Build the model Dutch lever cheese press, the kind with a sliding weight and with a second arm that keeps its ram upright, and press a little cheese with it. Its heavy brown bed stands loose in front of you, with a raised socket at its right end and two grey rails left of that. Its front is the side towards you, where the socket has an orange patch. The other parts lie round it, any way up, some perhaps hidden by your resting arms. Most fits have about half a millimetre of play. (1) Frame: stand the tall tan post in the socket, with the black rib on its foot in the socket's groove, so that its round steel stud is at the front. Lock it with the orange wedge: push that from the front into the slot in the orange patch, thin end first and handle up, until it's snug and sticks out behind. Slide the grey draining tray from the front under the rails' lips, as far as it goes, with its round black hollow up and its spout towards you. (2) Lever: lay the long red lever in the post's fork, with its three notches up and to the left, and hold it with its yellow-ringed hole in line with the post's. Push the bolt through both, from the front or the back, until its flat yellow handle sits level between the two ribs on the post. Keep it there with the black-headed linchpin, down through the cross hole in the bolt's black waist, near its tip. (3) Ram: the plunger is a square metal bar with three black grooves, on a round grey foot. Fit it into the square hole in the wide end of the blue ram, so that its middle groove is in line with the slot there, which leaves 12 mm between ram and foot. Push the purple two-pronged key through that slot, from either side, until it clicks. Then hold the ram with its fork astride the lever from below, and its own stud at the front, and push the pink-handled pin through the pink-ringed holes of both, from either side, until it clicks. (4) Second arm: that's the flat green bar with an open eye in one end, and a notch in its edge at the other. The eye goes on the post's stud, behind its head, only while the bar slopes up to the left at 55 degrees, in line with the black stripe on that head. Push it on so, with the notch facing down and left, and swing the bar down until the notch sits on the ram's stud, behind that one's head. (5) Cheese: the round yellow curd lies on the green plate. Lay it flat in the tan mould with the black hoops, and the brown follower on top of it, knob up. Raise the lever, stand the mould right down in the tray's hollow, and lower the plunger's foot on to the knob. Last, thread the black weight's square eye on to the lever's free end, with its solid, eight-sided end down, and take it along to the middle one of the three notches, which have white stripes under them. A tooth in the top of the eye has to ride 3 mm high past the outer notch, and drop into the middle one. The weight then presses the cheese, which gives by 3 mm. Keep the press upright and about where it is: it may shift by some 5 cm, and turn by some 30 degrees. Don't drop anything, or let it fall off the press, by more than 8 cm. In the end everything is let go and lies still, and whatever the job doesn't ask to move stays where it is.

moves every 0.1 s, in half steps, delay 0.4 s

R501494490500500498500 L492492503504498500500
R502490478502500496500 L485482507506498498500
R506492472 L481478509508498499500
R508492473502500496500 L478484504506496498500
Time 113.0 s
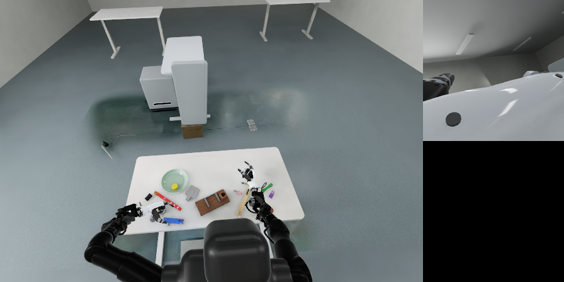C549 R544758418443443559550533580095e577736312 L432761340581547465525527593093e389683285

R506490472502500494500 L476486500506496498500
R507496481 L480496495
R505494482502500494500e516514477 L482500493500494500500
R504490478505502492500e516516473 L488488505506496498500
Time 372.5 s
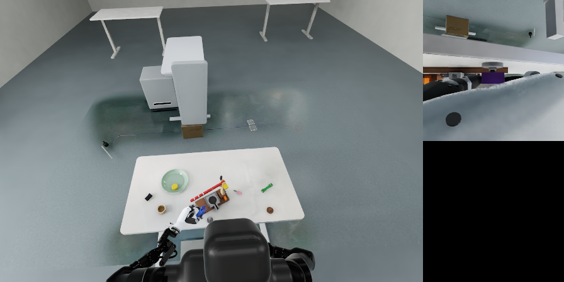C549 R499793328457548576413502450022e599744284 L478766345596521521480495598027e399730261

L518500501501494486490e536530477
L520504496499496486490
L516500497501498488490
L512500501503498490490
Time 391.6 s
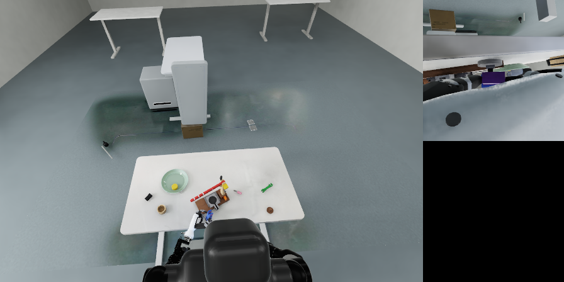C549 R494793334448540575416488448022e588751282 L489780344594488531468494595026e427749256

R501502492e507494511
hold
hold
hold
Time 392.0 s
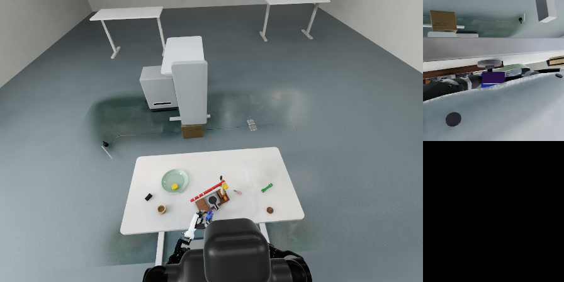C549 R495793332448541575416488448022e589750281 L489780344595488530469495595026e427749256

hold
hold
hold
R502500500502500504490
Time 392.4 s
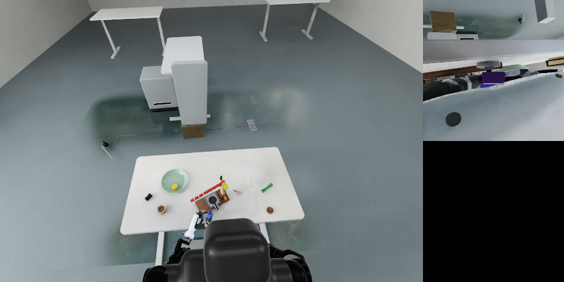C549 R495794332448541575416488448022e590750282 L489780344594488531469495595026e427749256

R502500500500502504490
hold
Re490510479
Re490508479
R498502494
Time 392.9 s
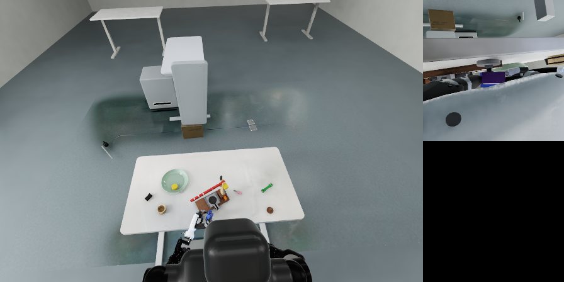C549 R495793332447540575416487448022e589750282 L489780344594488531469495595026e427749256

hold
hold
hold
hold
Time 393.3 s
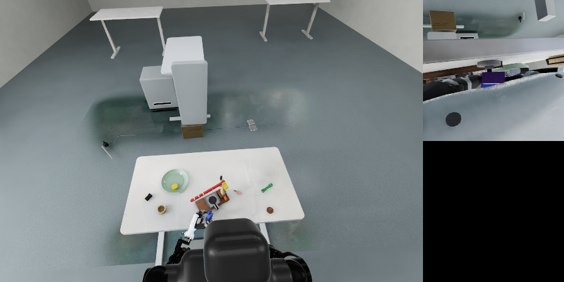C549 R495793332447540575416486448022e589751280 L489780344594488531468495595026e427749256

hold
hold
hold
hold
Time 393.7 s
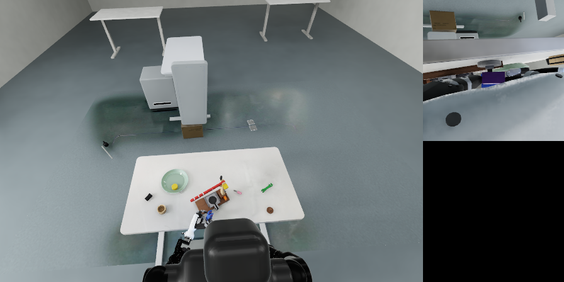C549 R495793332448540575415486448022e589751279 L489780344594488531468495595026e427749256

R502500496500502502490
R502500496
hold
hold
hold
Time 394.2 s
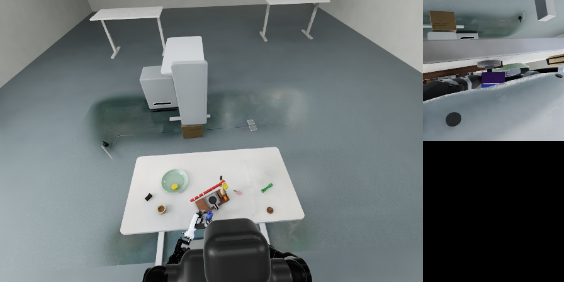C549 R496793332448540575415486449022e588751279 L489780344594488531468495595026e427749256

hold
R498500502
hold
hold
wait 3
